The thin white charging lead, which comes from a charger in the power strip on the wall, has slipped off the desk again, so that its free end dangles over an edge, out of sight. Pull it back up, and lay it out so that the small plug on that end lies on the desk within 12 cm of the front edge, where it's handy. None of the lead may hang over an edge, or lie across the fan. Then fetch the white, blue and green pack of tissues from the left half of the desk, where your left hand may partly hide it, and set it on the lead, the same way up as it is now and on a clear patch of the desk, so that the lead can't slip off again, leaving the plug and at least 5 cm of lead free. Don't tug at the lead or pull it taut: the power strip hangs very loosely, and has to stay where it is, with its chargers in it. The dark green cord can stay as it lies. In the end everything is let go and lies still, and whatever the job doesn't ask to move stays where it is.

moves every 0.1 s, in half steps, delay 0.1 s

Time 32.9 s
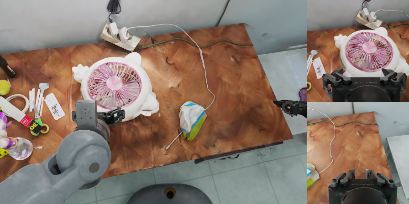C568 R621671324486582556599508512027e691582216 L470665311495578563600500508101e409594200

L440512471510484501500e528522405
L444514465510486501500e527492415
L439514463510486503500
L445518460508486503500
L445520460508484503500e533482428
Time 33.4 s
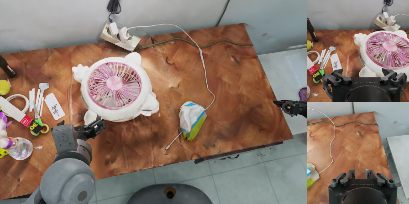C568 R621671324486582556599508512027e691582216 L452669303482570569597501524101e419602173

L448522456508486503500e534472432
L446522454508486503500
L466516471504490503500
L466518469504492503500
L453520461510490503500
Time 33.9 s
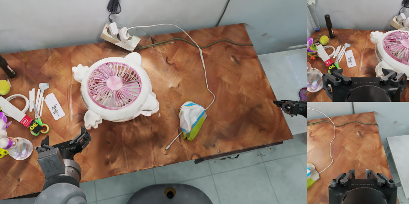C568 R621671324486582556599508512027e691582216 L442672294474564572594501533101e428598158

L441530447508484503500
L465522466502490502500
L466520469504492503500
L453518461508488503500
L441532445506484503500
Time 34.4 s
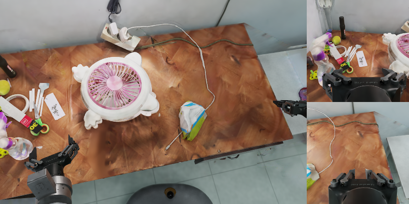C568 R621671324486582556599508512027e691582216 L432675286466559573591501542101e435595149

L464520468504492503500
L465522466504492503500
L453518461508488503500e539502471
L447530448506486503500e541504470
L463520466504492503500
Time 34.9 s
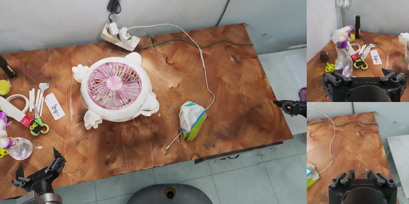C568 R621671324486582556599508512027e691582216 L421680276457553573586500551101e443594142

L470516473504494503500
L471512476504492503500
L472518474502492502500
L476510482504494503500
L482510483
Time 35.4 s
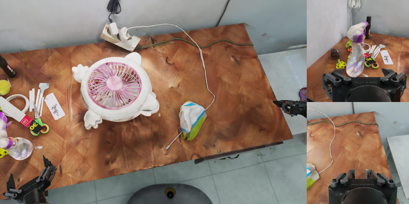C568 R621671324486582556599508512027e691582216 L413683270451549572582500557101e448594139

L486508486502498500500
L486506488502498502500
L486508488502496502500
L490508488
L489506490
